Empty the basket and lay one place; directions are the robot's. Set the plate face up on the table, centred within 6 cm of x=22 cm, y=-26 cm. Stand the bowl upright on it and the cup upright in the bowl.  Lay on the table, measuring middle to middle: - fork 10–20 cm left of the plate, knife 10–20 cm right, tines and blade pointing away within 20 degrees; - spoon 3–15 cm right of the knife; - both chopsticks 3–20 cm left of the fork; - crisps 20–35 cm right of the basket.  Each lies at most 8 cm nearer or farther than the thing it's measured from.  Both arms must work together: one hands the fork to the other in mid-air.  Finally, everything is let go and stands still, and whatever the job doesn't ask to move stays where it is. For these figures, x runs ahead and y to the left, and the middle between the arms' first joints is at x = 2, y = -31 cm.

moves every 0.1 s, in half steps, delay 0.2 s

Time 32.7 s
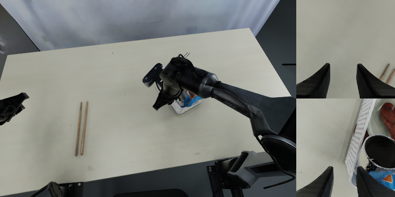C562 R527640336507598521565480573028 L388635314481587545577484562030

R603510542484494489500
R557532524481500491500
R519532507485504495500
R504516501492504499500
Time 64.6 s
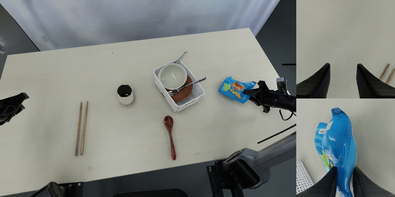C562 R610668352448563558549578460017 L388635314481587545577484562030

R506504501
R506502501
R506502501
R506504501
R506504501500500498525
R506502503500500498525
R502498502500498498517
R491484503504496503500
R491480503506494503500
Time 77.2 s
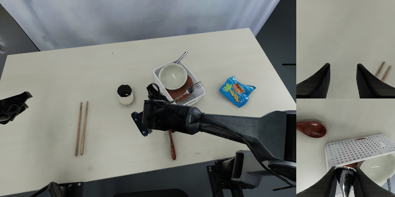C562 R511642319518585550435472570018 L395635315485587546577481561030

R403514461511390445490 L680508490486514473500
R405514460512394443490 L681508488482516477500
R403514459514396443490 L679508487477518478500
R404518457516398442490 L678504491474516484500
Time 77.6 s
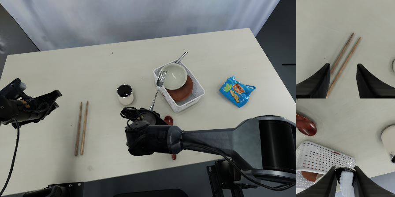C562 R498645313510578562402498518018 L425636315502591541579473555030

R404522456518400440490 L675502495474514486500
R417538462516418450490 L669510496473508491500
R430552468515434462490 L663518497474506496500
R451552476507460481490 L611538502482502499500
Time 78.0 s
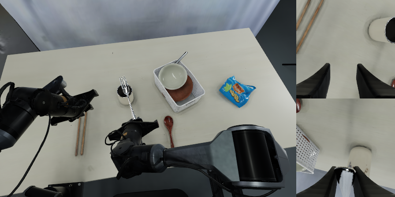C562 R488648308502572569408528473018 L451636315513595530581472551030

R470546485503478492490 L561552508490500500500
R484530489500490498490 L519540507
R489518490500494500490 L507522507
R489510490 L502512498
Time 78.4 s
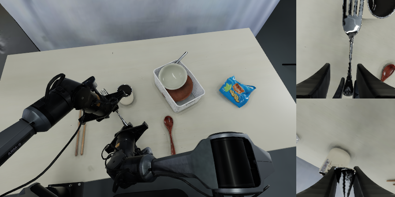C562 R482655306496569572419540457018 L469642316515597520582477552030

R489508490 L501508496
R491508490 L499508496
R491508490 L499508496
R491510490 L499510496
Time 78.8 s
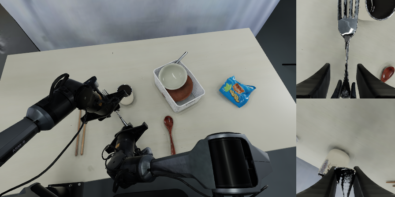C562 R482656306496569572420540457018 L469643316515597521582476552030

R491510490 L499508496
R491508490 L499508496
R491508490 L499508496
R491508490 L499508496
R491508490 L499508496
R491508490 L501508496
R493508491 L500506498
R495506493
R497502495
hold
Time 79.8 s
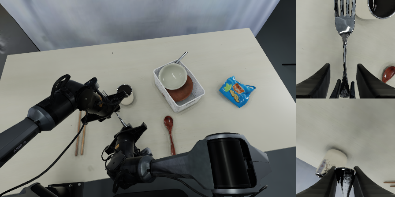C562 R481657305495569572420540455018 L469643316515597520582477552030

hold
hold
L501516504500496500500
L503530507
L505538509
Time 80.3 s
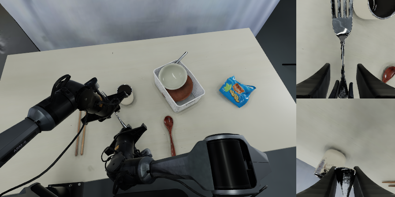C562 R481657305494569572420540455018 L469644316515597520582477553030

L506538511500498500500
L506534511
L507532509
L505520505500498500470
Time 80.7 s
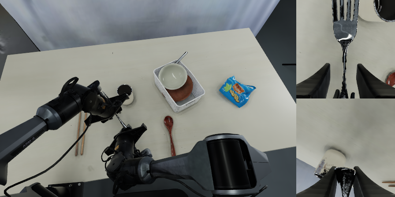C562 R481657305494569572420540455018 L470651318514597520581477554030

L504510503500500500470
L504502501500500498484
hold
hold
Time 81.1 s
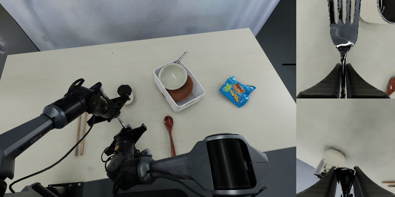C562 R481657304494569572420540455018 L470653318513597520581477554004

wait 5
R500500500500500500522
R500500500500500500522
R500498500500500500518
hold
hold
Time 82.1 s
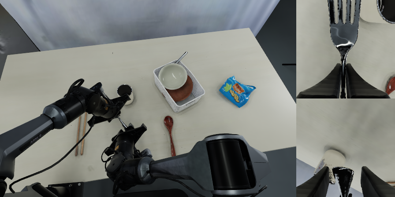C562 R481658304494569572420540455037 L471653318514597520580477555004

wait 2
R508482475
R516466450
R558462419496504501500 L487504494495506503497
R596468400489508502500 L476510488491512505497
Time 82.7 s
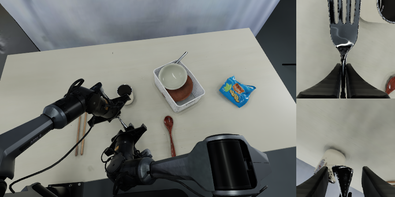C562 R481656303493569572420540454039 L471653318515597520580476555004

R623484478474534510500 L452520474478526509497
R630494560463560516500 L436530461468536511497
R625498624457582525495 L416540445457550513497
R616500643458588533500 L405544437451558514497
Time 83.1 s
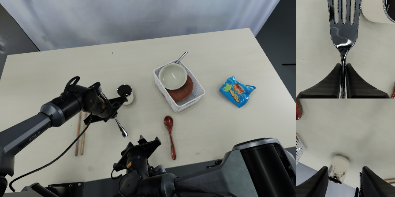C562 R496650295498576565413531462039 L464656316513598512587483546004

R610500642462590542495 L407556440453560514497
R606500641468590547500 L412566445455556513497
R604500641477590551500 L441564466472538508497
R602498643483588552500 L467560480485520504497
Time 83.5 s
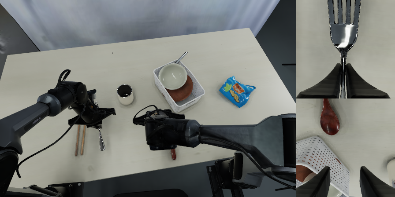C562 R515648321511588546401508509033 L450665307505599483598499520004

R592500641493580552494 L488538488494506501497
R583500644499574553494 L497520495
R551526610502548537500 L498506498
R524548575502526523500 L499502496
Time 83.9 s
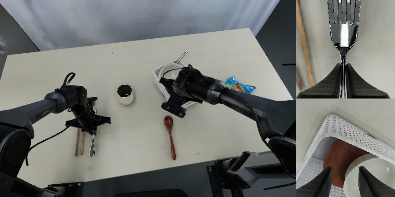C562 R533648344507593535418486555028 L446672305501597478599501511004

R502540539502510511500 L499502496
R495522519501504506500 L499502496
R499510508 L499500496
R499506504 L499500496
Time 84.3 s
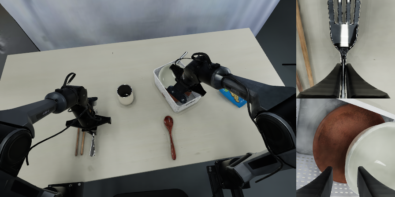C562 R536654353503594535425479563028 L446672305501597477599501511004

R499506504 L499500496
R499506504 L499500496
R499504504 L499500496
R499504504
R499506504
R499506504
R499504504
R499504504
R499506504
R501514508506502503500 L500510498
R502522514510500502500 L500520498
R501532518510500500500 L502528500
R501538520508500499500 L503530505
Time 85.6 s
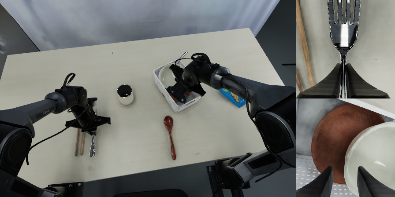C562 R537654353503593537425477563028 L445673304501597476599502511004

R501542518 L503522509504500501514
R499544518 L503512509504500501514
R498532512500500502471 L503504509504500499510
R501518508500500502471 L503502509
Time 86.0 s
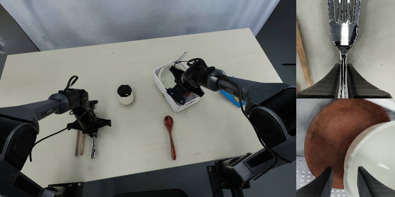C562 R537659356504591540424477561028 L445677303501597475599502511011

R503510505500502502486 L503502509
R504508503 L503502507
R502506502 L503502509
R504506503 L503504509
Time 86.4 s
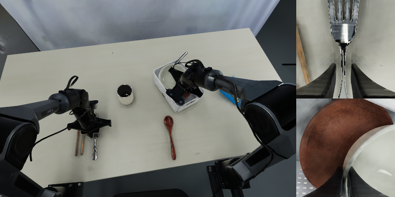C562 R537662357504591540424477561004 L445677303501597475599502511016

R504506503 L503502509
R501506504 L503502509
R501506504 L503502509
R504506503 L503502509
R504506503 L503502509
R501506504 L503502507
R502508502 L501502504
R504506503
R504506503
R502506502
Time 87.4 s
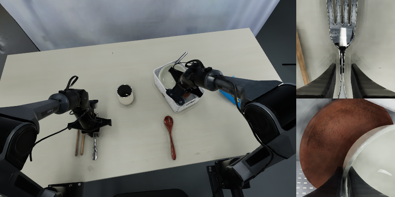C562 R537662357504591540424477561004 L445677304501597477599501511016

R504506503
R504506503
R503506505
R501486506 L502484500
R501464508 L500470502
R501444508 L499440506
R496424513503502505496 L498414510
R493400517507502507496 L481398505522496491500
R493386515507502505496 L463394492541490483500
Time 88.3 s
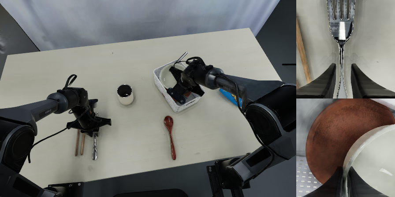C562 R538657356506593537424480561004 L446671304502597476599500510016

R501378506505504507496 L448406481564486480500
R506374499503506509496 L443422474578486483500
R537404460501520516496 L443430478594484494500
R565436426500532522496 L441430480603482501500
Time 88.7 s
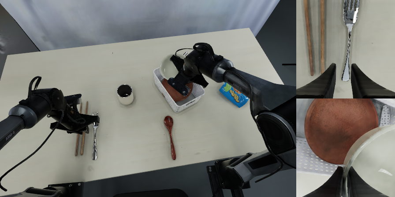C562 R537643357506592539424479561004 L440657302511599499598489516016

R591470394501546529496 L440428482611482515500
R601494379503556533496 L438424482615480525500
R604512375506566537496 L444428484610480535500
R601524379512570538496 L448434485601480537500
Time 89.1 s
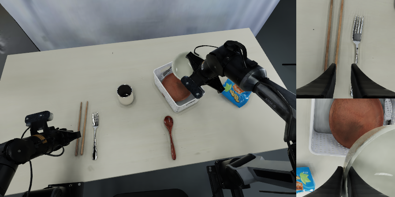C562 R551633341503593537441472575004 L429646296506579561597481516016

R589552393506578536496 L459444489582484532500
R578576408500582535496 L467454492566486527500
R563604429487578528496 L478466496539490519500
R549620447480572525496 L488476500520494512500
